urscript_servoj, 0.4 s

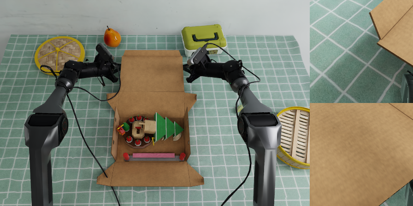R joints 1 145 -117 66 46 -92, 602 -132 44, 49 67 -55, 81 -59 0, 0. L joints -1 145 -119 -67 47 92, 607 140 42, 49 -67 -55, -81 -59 0, 0. Camera 0 -3 851, 47 0 -88, 0 -100 0
servoj([0.0253, 2.5324, -2.0458, 1.1457, 0.8034, -1.6029]) # right
rq_move(255) # right
servoj([-0.0143, 2.5359, -2.0761, -1.1607, 0.8250, 1.6095]) # left
rq_move(255) # left

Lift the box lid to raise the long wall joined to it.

servoj([0.0473, 2.5432, -2.0531, 1.1407, 0.7735, -1.5841]) # right
servoj([-0.0362, 2.5393, -2.0720, -1.1558, 0.7926, 1.5931]) # left
